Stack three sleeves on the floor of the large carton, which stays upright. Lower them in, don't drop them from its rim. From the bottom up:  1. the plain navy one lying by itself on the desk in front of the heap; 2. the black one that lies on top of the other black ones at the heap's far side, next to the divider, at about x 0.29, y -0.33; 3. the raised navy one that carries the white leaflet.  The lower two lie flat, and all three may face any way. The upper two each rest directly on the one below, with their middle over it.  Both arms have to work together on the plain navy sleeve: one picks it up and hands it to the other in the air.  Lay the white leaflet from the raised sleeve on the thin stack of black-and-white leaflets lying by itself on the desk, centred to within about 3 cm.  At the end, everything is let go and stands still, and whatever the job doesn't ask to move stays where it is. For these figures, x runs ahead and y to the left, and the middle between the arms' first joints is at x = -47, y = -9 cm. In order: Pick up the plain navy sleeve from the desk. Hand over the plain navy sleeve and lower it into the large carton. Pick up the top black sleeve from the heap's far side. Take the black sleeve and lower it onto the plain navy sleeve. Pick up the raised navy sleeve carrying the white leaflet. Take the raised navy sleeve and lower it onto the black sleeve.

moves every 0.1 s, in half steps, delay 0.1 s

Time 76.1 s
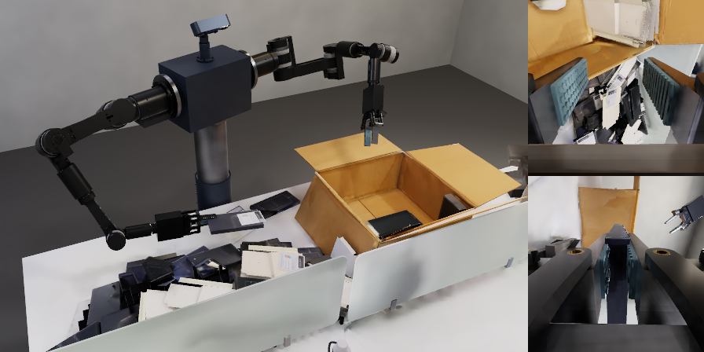C535 R454795608594507533504400508011 L598739645494577436524439424048

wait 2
R496514513
R486550555499496501500
R475588606496494504500
R464604642497494506500
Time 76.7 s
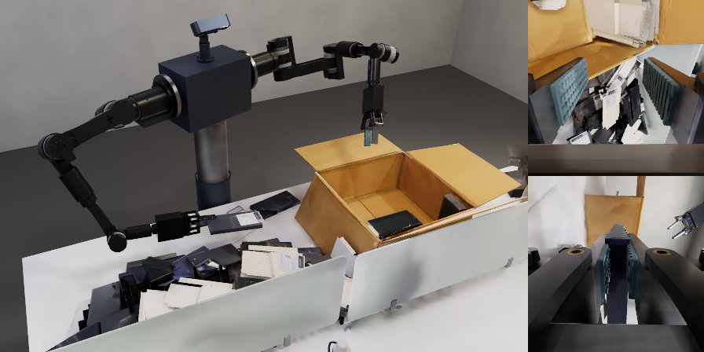C535 R452802616594508534505401510011 L598739645494577436524439424048

R458596655499492507500
R460574644500494506500
R474542595502496504500
R490516542
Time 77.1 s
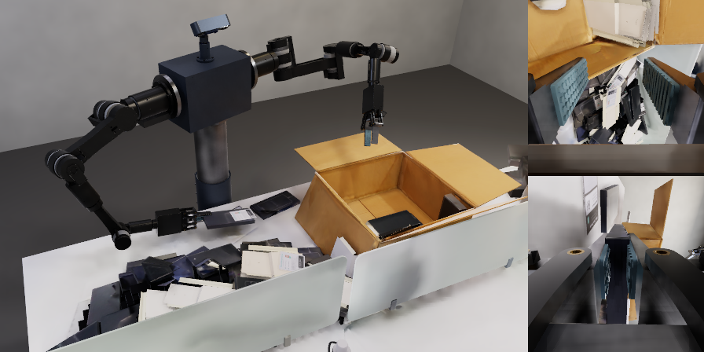C535 R444820645591512539508401513011 L598739645494577436524439424048

R498502509
hold
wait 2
R499502499496500499500
R499504499484498494500
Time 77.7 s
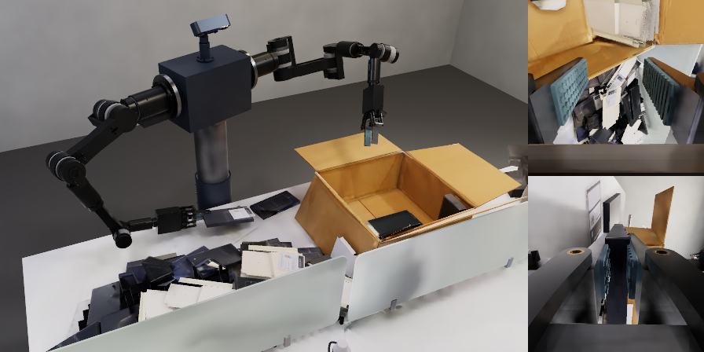C535 R444822648591513539508401513011 L598739645494577436524439424048

R497506497471494490500
R494508497461492487500
R494510495457492485500
R494510495455492484500
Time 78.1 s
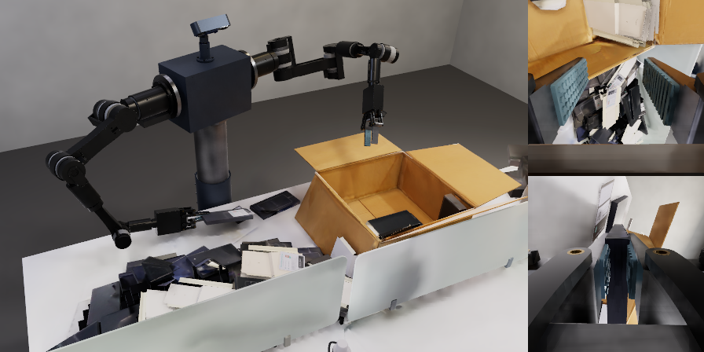C535 R443823647591515540499407536011 L598739645494577436524439424048

R496508496460492485500
R496506499467494489500
R497504497480496493500
R499502499494498497500
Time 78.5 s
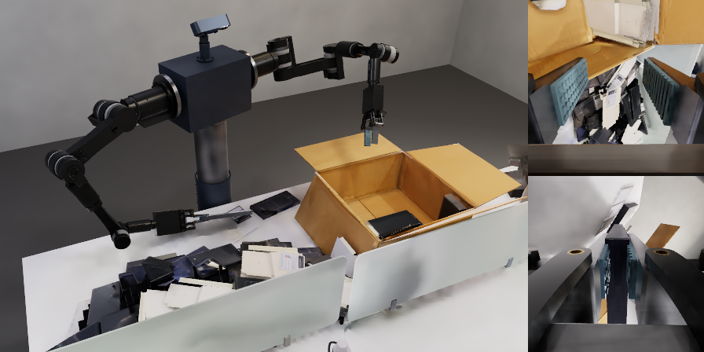C535 R442825646590517540489420559011 L598739645494577436524439424048

hold
hold
hold
hold
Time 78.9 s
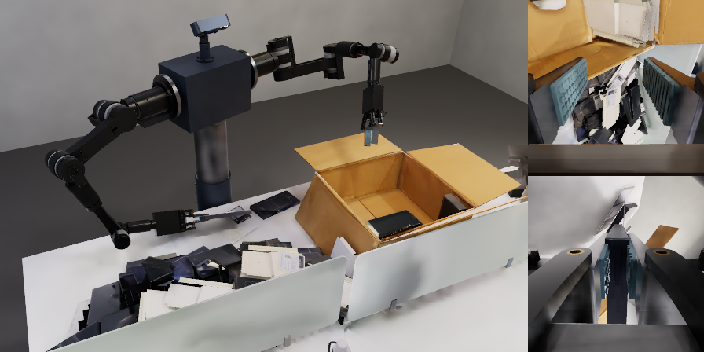C535 R441825646590517540488421560011 L598739645494577436524439424048

hold
R516498479
R545496438
R551492428
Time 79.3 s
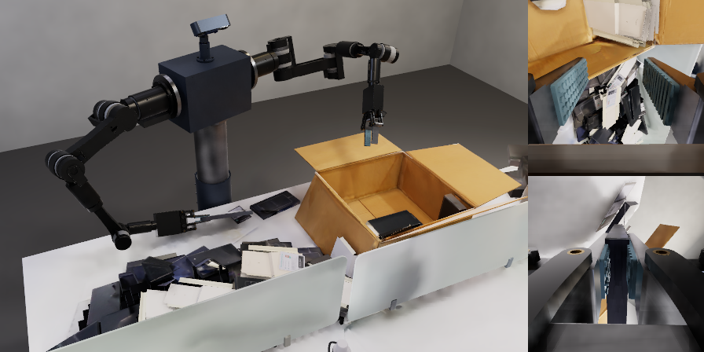C535 R444824643590517541488421560011 L598739645494577436524439424048

R526494465
R507498493
hold
hold
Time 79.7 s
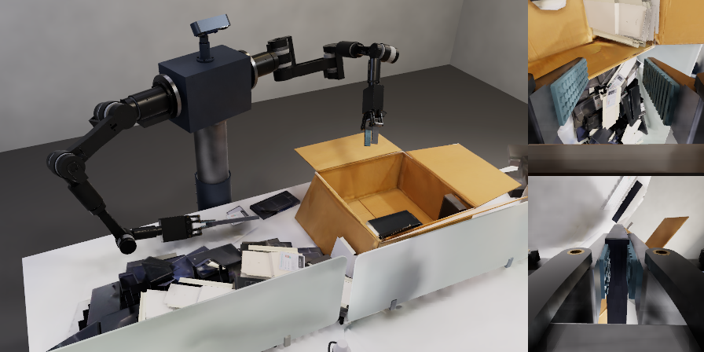C535 R449823636590517540487421561011 L598739645494577436524439424048

hold
R517494496
R567476488508500497500
R626448482515500492500
R670418481518500489500
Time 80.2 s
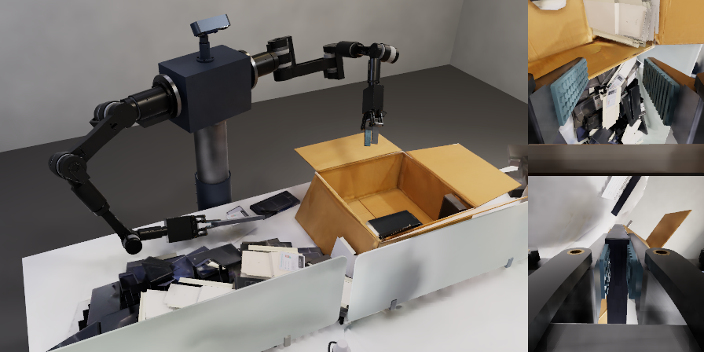C535 R459820634590514541487419557011 L598739645494577436524439424048

R693388485521496489500
R697364496522492490500
R683348511521490489500
R650356521516490491500
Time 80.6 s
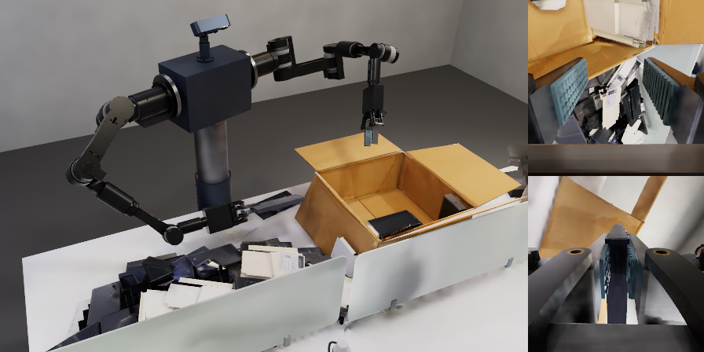C535 R498796632589501545480411541011 L598739645494577436524439424048

R610382524511492494500
R565424518505494497500
R525470509
R506494503
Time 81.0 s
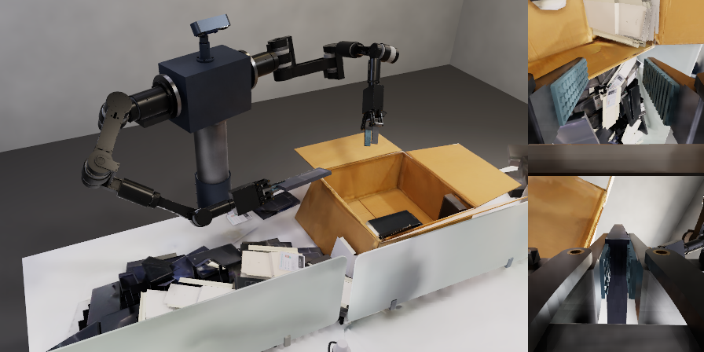C535 R518775636587494550475409533011 L598739645494577436524439424048

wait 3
R503500500
R514498496504502504500
R529496494509502508500
R544492493512504511500
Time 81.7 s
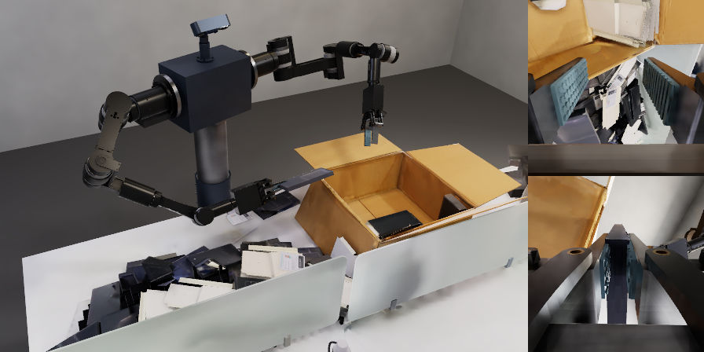C535 R521775635587495549477408531011 L598739645494577436524439424048

R555488493516506515500
R566484492521506519500
R575480492522508520500
R580476491524510521500
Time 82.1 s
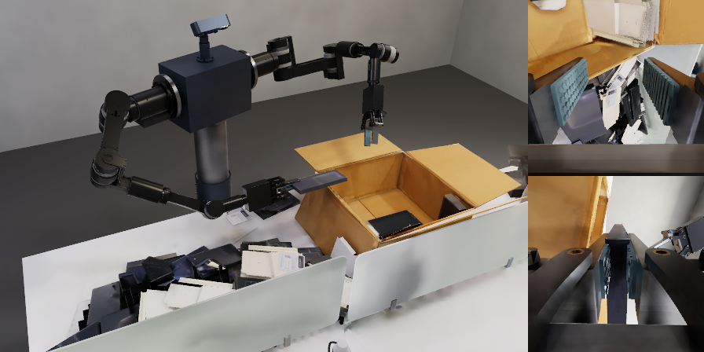C535 R533773633590500544491402518011 L598739645494577436524439424048

R582472493528512523500
R583470494530514524500
R585464498532514524500
R582460501534516522500
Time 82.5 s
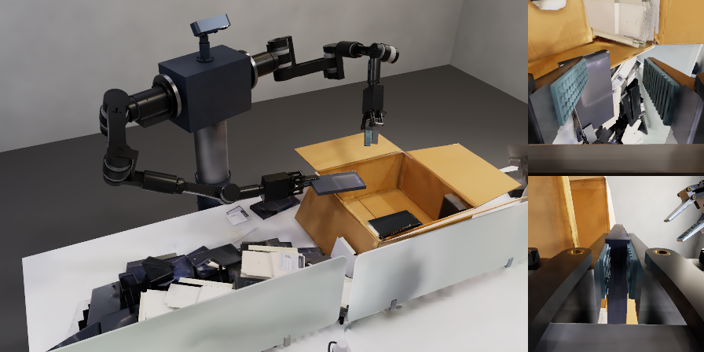C535 R551767631593507536510401495011 L598739645494577436524439424048

R577458504534518522500
R570456506532518521500
R564456509534518519500
R559458510535520518500
